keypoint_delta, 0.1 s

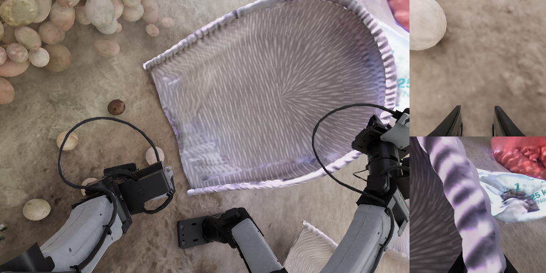R 746 354 155, 55 29 78, 80 -46 -39, 21. L 285 692 10, 52 84 14, 26 0 -97, 25. Camera 721, 57 80 17, 82 -58 0

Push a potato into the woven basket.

R513524508511515483478535502 L495491536502496476521496470
